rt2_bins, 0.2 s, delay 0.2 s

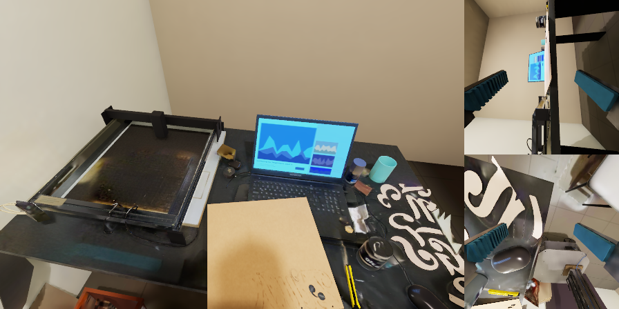R 260 -624 63, 1 1 -100, -100 -9 -1, 92. L 218 89 12, 72 -68 10, 12 -2 -99, 92. Base. Camera 152 4 687, 75 1 -66, 1 -100 1

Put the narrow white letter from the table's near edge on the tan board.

0 129 129 124 128 128 129 1 128 128 128 128 128 128 1 128 128 128
